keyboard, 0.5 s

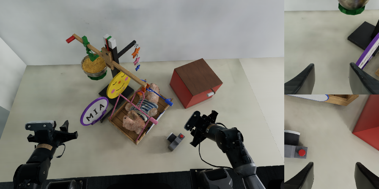R 249 696 231, -11 87 48, 59 -33 74, 50. L -308 623 208, -7 56 83, 100 1 7, 40. Camera 895, 2 88 48, 100 -2 0

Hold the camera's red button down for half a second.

R> d20 r40 w7 i12 e23 j16
